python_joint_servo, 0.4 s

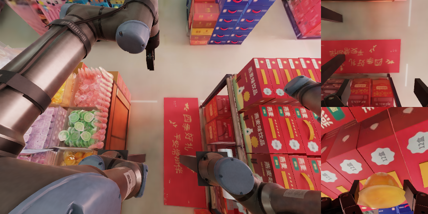R joints -131 -103 -121 -16 98 166, 393 -719 393, 46 -21 -86, 42 91 0, 63. L joints -99 -93 -102 -75 90 -100, 472 48 489, 0 0 -100, 100 0 0, 88. Camera 74 -6 1017, 32 2 -95, 2 -100 -2
right.servo_j([-2.278, -1.797, -2.113, -0.287, 1.708, 2.889])
right.gripper.move(0.063)
left.servo_j([-1.732, -1.621, -1.783, -1.313, 1.575, -1.752])
left.gripper.move(0.088)

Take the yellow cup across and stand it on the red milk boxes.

right.servo_j([-2.278, -1.799, -2.114, -0.287, 1.707, 2.888])
right.gripper.move(0.047)
left.servo_j([-1.668, -1.640, -1.781, -1.296, 1.576, -1.688])
